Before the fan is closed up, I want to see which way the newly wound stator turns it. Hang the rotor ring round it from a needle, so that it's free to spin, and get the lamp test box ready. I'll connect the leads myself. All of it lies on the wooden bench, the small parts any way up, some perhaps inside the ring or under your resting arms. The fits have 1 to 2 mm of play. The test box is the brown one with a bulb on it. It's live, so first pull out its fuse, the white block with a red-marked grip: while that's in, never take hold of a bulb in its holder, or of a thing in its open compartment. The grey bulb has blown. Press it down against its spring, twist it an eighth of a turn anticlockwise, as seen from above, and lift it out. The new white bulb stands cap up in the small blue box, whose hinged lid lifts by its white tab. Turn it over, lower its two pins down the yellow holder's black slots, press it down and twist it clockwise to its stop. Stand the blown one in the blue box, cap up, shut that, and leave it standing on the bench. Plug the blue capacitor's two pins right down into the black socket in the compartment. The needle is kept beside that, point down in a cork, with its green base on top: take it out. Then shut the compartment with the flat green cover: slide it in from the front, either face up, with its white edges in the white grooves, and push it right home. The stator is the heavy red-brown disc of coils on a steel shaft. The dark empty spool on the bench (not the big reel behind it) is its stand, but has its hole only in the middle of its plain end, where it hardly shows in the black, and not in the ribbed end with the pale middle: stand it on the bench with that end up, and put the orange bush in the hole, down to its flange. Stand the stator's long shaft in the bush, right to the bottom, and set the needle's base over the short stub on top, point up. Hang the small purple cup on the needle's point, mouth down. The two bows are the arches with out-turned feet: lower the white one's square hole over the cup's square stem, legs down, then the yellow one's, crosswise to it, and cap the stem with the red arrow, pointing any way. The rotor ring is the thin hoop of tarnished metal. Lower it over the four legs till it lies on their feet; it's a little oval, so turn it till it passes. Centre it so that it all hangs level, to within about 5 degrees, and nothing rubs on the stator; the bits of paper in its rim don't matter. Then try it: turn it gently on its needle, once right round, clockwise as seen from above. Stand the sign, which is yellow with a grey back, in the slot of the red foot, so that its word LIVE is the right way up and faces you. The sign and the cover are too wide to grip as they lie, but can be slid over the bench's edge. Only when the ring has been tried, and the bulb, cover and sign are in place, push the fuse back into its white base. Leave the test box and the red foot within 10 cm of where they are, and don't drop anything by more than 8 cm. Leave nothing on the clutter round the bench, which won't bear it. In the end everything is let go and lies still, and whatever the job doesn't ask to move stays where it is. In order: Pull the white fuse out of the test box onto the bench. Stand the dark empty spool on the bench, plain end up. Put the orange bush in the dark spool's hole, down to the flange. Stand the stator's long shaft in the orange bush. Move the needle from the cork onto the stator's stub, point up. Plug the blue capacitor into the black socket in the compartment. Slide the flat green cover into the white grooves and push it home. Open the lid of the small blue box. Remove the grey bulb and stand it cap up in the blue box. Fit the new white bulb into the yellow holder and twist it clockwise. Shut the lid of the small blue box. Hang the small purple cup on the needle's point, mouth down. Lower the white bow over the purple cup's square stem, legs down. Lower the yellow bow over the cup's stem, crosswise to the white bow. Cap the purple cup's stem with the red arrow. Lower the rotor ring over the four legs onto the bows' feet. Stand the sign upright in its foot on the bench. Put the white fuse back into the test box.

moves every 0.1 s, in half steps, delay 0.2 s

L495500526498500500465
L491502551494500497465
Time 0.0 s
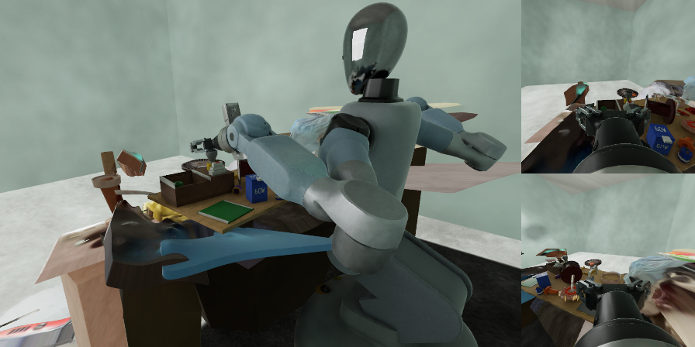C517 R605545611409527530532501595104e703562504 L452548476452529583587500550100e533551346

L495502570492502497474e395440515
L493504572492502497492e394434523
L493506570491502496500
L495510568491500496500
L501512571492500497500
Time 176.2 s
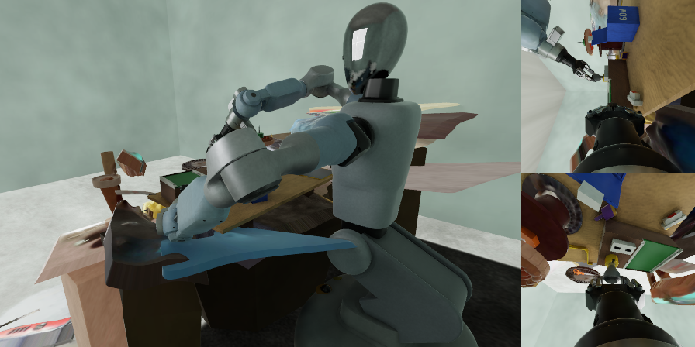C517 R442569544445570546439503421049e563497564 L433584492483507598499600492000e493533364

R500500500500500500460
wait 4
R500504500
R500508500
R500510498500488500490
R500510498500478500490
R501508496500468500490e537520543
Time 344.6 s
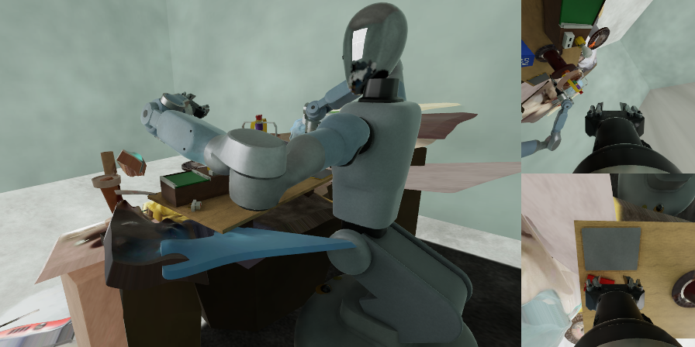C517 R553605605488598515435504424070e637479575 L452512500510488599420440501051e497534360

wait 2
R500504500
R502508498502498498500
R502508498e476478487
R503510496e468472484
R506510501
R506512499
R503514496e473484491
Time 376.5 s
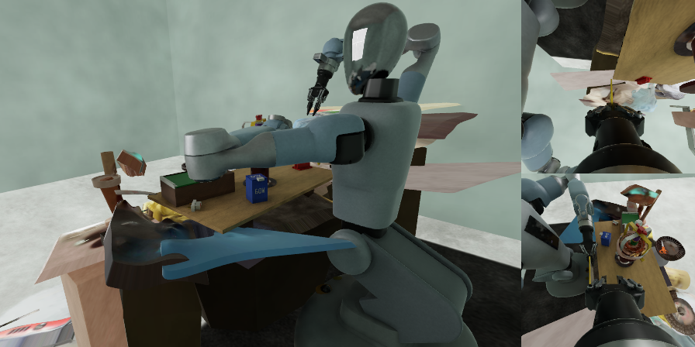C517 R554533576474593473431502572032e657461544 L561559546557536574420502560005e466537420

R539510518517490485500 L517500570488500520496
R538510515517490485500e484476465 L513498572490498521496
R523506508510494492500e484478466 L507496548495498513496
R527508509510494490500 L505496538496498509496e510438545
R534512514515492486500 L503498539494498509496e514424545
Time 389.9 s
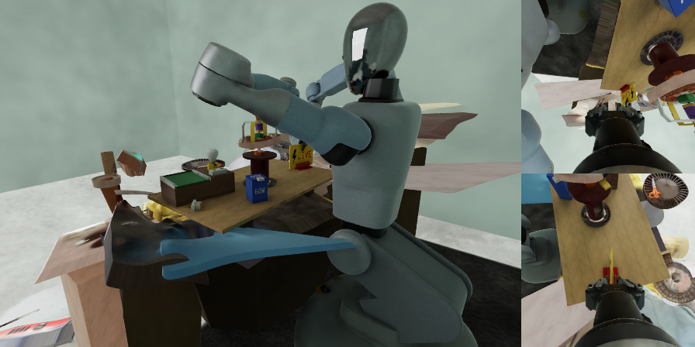C517 R551584626481597482443504582025e622471570 L550548539537555575412493548022e475495408

hold
hold
R500484500 L482510487497504508540
R502468500 L464518475491508515540
R501450504 L447520470488508520535
R503444507 L439520466487510524516
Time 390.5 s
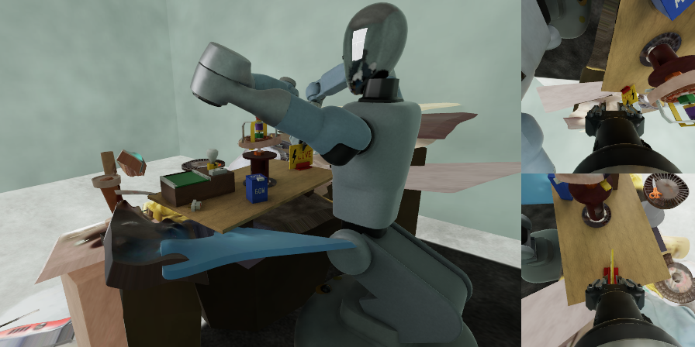C517 R551580626482597481442505582025e623470569 L546552535536561570416489552057e476494406

R501452506 L448516472490508519506
R501452506 L447516476490506519500e521472484
R504448503 L441522469485508524500e527460487
R501454504 L449514476488506520500
R501462504 L447514480490508521500
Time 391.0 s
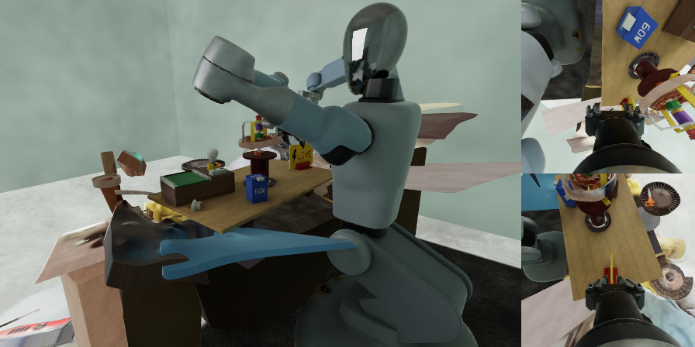C517 R552569626482597481442505582025e624467567 L535557527529574560423481561068e479492402

R501464504 L440520475487512526500
R501472504 L452514483490506519500e532452502
R499486504 L452512483488506518500e537442507
R500496500 L436518474483510525500
L450510487490506519500
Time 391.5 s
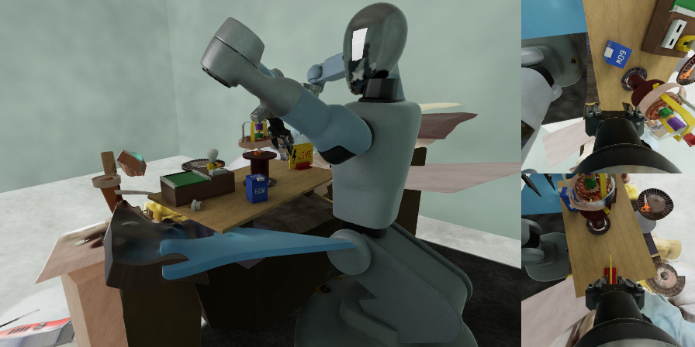C517 R552562627481597482443504582025e624466565 L521562520518586548435474571068e485482403

L452512485489508516500
L441518477484512521500e534452523
L450512487488508518500e537452521
L446512482488508518500
L437518476484512521500
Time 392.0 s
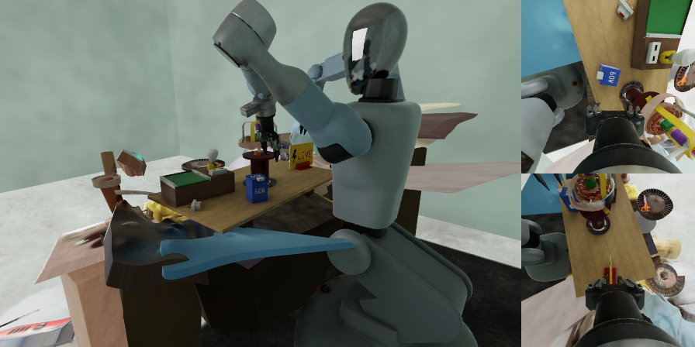C517 R552562627481597482443504582025e625466565 L509566516507593537446472580068e491474407

L448514482487510516500
L450512483487510514500
Re491494494 L439518477484514519500
Re489494492 L446516482487510516500
L449518480485510514500
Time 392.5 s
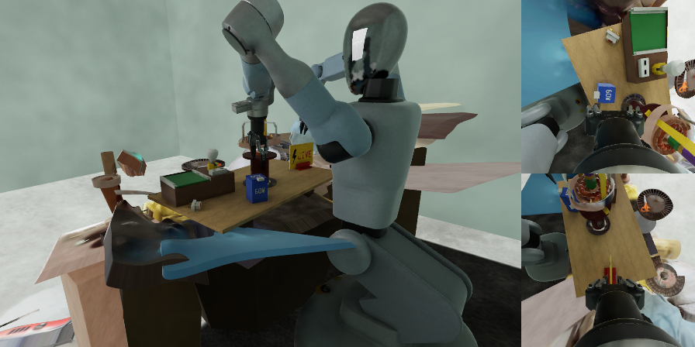C517 R552562627481596482443504582025e624465565 L496570510496597525459476588068e494469412

L440522475485514517500
L446522476485512516500
L448524474487510514500
L440528475487512518500
L442528473487512516500
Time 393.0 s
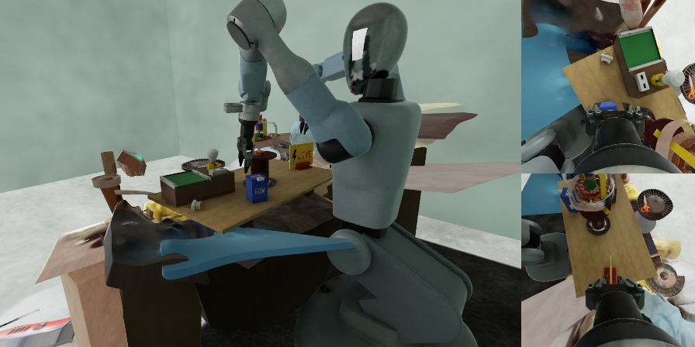C517 R552562627481597482443504582025e623465564 L482575504484598514472482594068e496466418

L444528473487512516500
L440530473488512518500
L444532473488512518500
Re489494494 L446534472488512518500
Re489494494 L450532474490510519500
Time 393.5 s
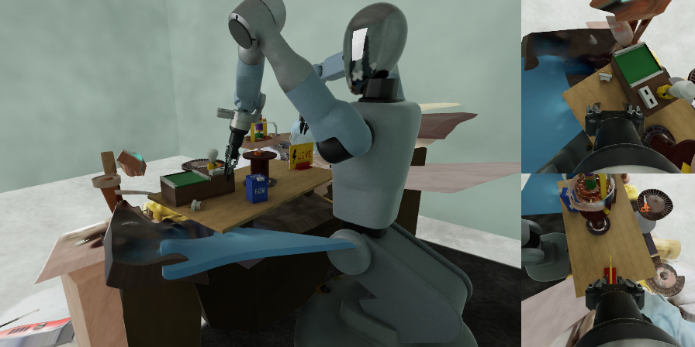C517 R552562627481597482443504582025e623465564 L466582498469595506486489598068e497465423

L460528476491508515500
L469524480494506511500e522482535
L480516488497504508500e530476536
L483510485495502507500
L482508488497502506500
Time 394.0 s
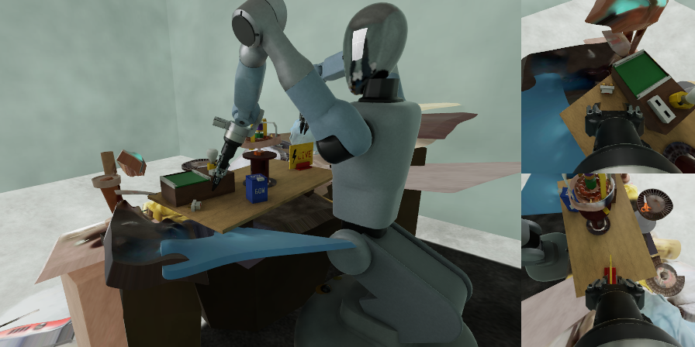C517 R552562627481597482443504582025e622464563 L457588493457590503494494600068e499463429

L483510491497504506500e519488528
L487510494497502506500e526484533
L487506492
L489506494499502504500
L491506496e513494517
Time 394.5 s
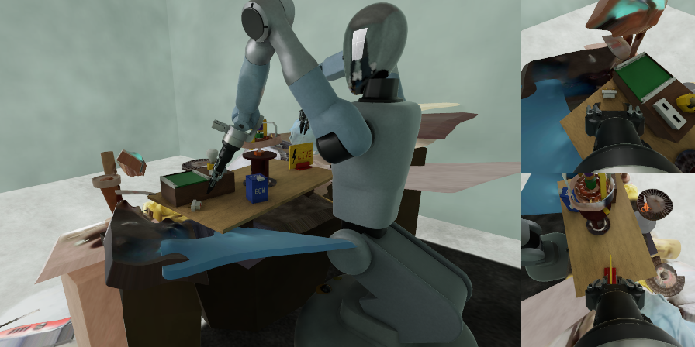C517 R552562627481597482443504582025e621464563 L452590491453588502496496600068e503460436

Re489494494 L493508495498502502500e514492523
Re489494494 L489504494497502504500
L494502499
L498502500
hold
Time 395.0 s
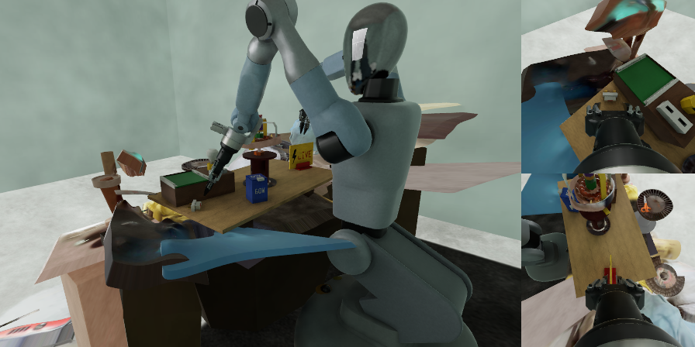C517 R552562627481597482443504582025e620464563 L451591490451587501498497600068e505459438

hold
hold
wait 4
L494514499
L488526498500498500500
L483534495
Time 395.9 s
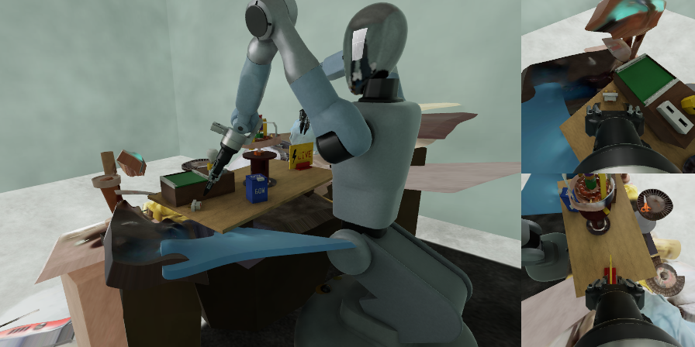C517 R552562627481597482443504582025e620464562 L450592490451587502498497600068e504460439

L480534496500496500500
L483530495e491512529
L486524497e497508526
L486518497
L490516498
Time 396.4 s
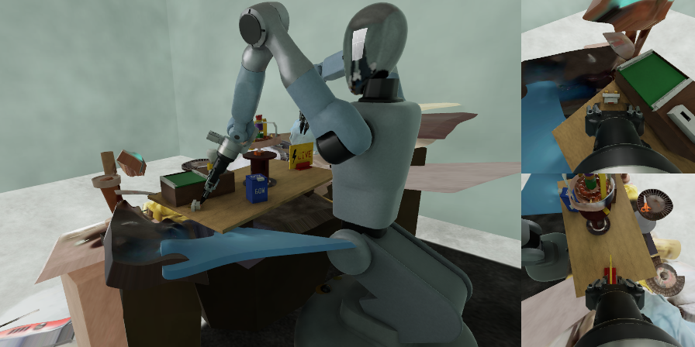C517 R552562627481597482443504582025e620464562 L446600489451587501496497600068e500463444

L492512501
L494506501
L492506501
L492510501
L490512498
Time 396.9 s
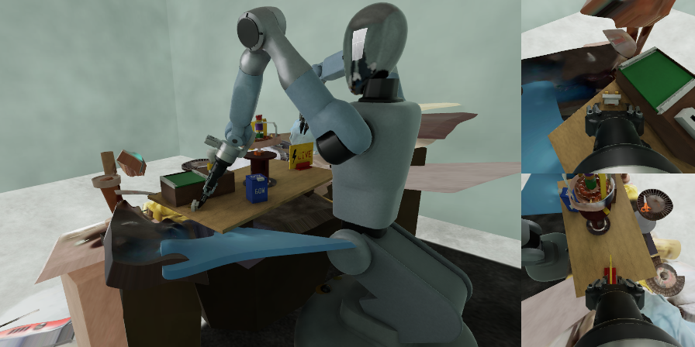C517 R552562627481597482443504582025e620464562 L445602489451587500496497600068e499465446

L494508499e502502513
L496502499e506498509
hold
L498498500500500500460
L500498502500500500460
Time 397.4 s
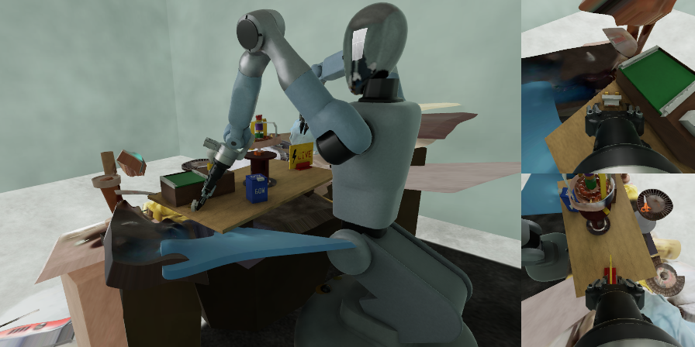C517 R552562627481597482443504582025e620464562 L444604489451587500496497600068e499466448

L500498502500500500460
L500498502500500500460
L500498502500500500460
L500498502500500500460
hold
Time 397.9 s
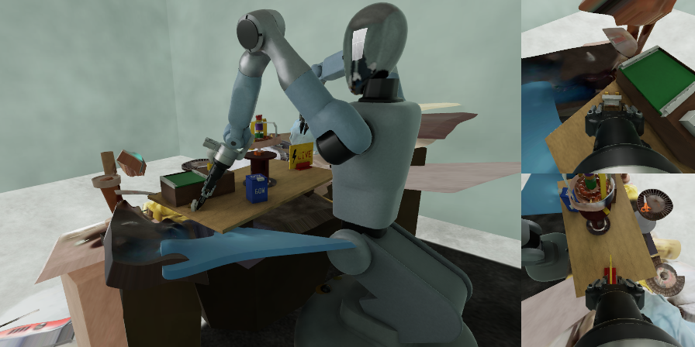C517 R552562627481597482443504582025e620464562 L444604489451587500496498600044e500465447

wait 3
L500484500
L500468500
L500448502504498501490
L504440503507496497490
L511446506514486490490
L515456509523478486490
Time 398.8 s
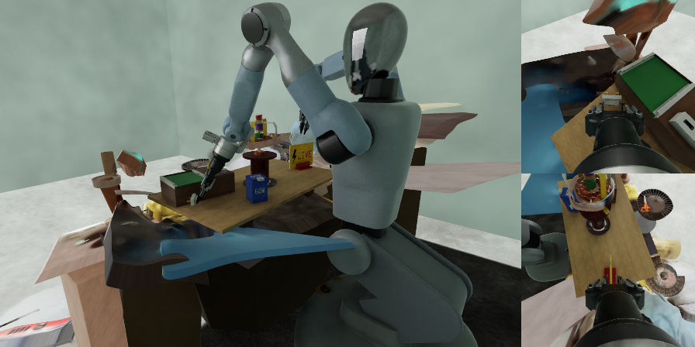C517 R552562627481597482443504582025e620464562 L444595489452588501495496600044e502462442

L514460513527476485490
L516462511525476484490
L516464515525476486490
L513464517527476487490
L511466516527476489490
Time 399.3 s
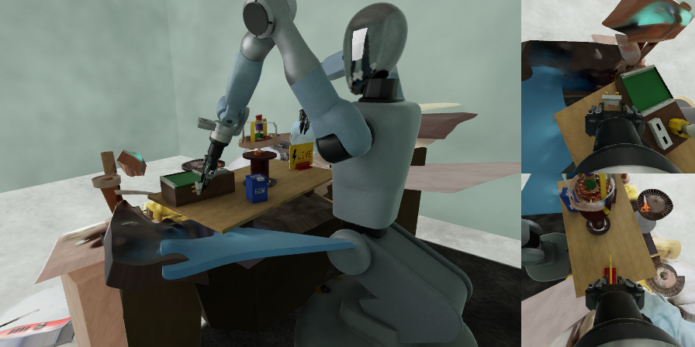C517 R552562627481597482443504582025e620464562 L450585492464593513469476592044e504460425

L509468518527474489490
L508472524526474491490
L507472526526474491490
L507476526528476493490
L505478525527476495490
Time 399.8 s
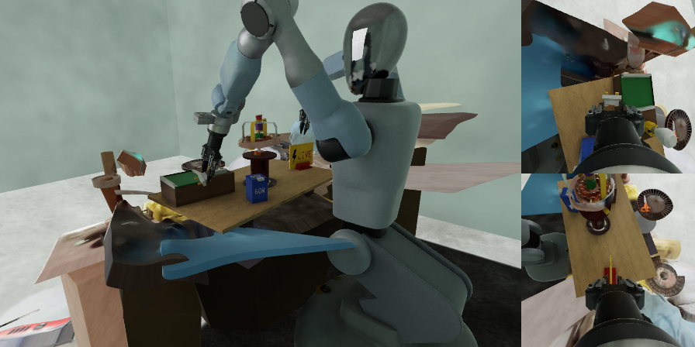C517 R552562627481597482443504582025e620464562 L452578498469592525448461576044e503462413

L509482526526474493490
L507482528528474493490
L505484527527476495490
L508486524527476495490
L508488524528476493490
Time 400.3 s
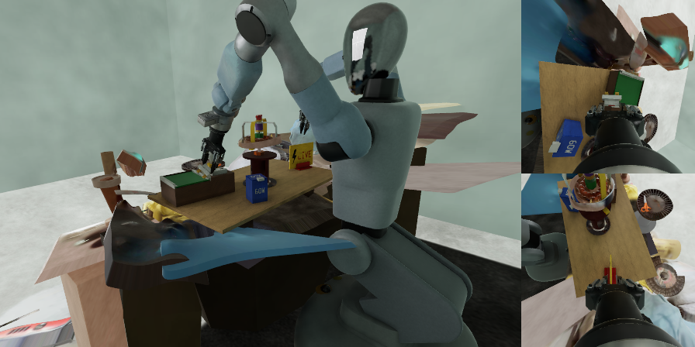C517 R552562627481597482443504582025e620464562 L453572506465584541429447546044e500467402

L508490522528476493490
L508490522528476493490e499510482
L510492520526478491490e504502489
L506492513524478492490
L506492513526476491490
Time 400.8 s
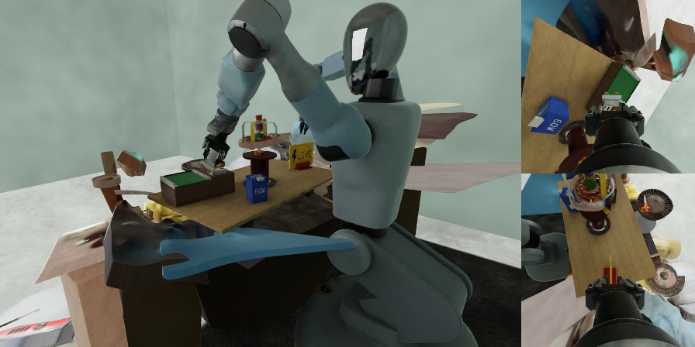C517 R552562627481597482443504582025e620464562 L455569513460575552419444518044e498473395

L511492516527478489490
L513496517527478487490e494514487
L511498516527478487490e493512493
L508500512525478486490
L509500516525478484490
